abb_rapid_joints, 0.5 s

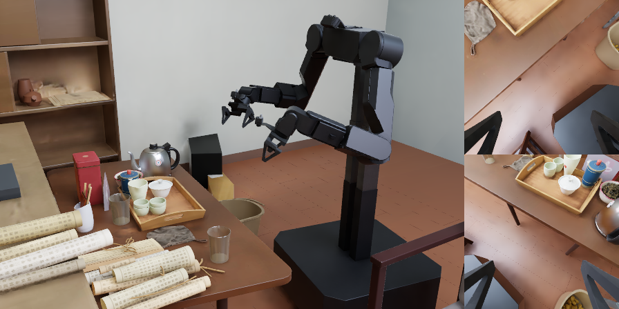R joints -2 31 0 -101 -40 33 54, 519 -239 241, 59 49 -64, 64 -77 0, 99. L joints 15 -20 -13 104 31 -15 -84, 538 170 241, 40 -28 -87, -57 -82 0, 99. Torso joints 60. Base. Camera 1229 1666 838, -33 -88 -34, -94 35 0
T_ROB_R: MoveAbsJ [-2.1,31.0,0.2,-101.5,-39.6,33.0,54.2], vmax, fine, tool0;
T_ROB_R: g_MoveTo 99.1;
T_ROB_L: MoveAbsJ [14.9,-20.0,-13.3,104.2,30.9,-14.9,-84.3], vmax, fine, tool0;
T_ROB_L: g_MoveTo 99.5;
Set_torso [60.0];
Set_base [0.0,0.0,0.0];

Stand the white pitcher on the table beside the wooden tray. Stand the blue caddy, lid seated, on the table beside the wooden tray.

T_ROB_L: g_MoveTo 99.3;
Set_base [25.4,0.0,0.0];
